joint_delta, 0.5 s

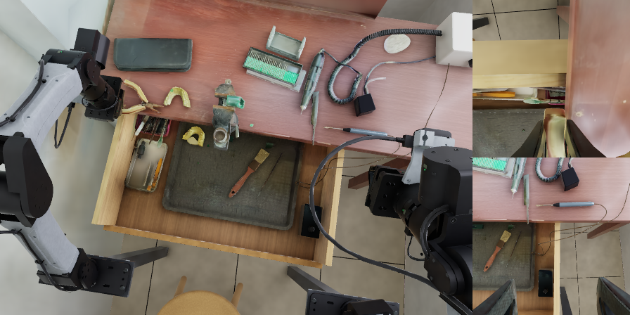R joints 15 71 89 -75 6 13, 273 -255 298, 54 4 -84, 2 -100 -4, 55. L joints 2 120 88 -57 2 -88, 394 316 30, 2 -4 -100, 100 0 2, 16. Camera 146 -20 871, 20 3 -98, 15 -99 0

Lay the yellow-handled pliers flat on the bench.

R500500500500500500501 L520554570473482423484
